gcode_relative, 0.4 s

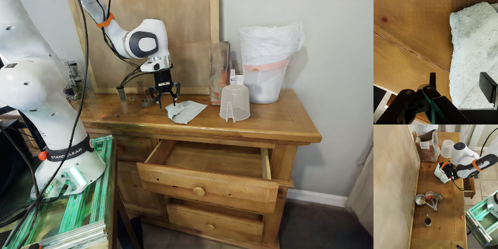R 362 196 51, 1 -1 -100, 99 -10 2, 59. Camera 234 -586 355, 23 85 -47, 95 -31 -10

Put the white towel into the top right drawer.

G91 G1 X0.5 Y-0.2 Z-18.0 A0.0 B0.0 C0.0 S59.7
